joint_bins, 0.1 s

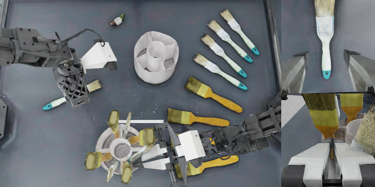R joints 13 23 47 0 -64 -1, -119 2 112, -26 96 -13, 97 26 0, 0. L joints 18 6 33 0 59 -7, 87 184 64, -7 11 -99, -90 -43 1, 46. Camera -148 -4 822, 28 0 -96, -1 -100 0

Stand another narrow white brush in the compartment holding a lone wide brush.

128 128 128 128 128 128 0 128 131 127 128 126 128 191
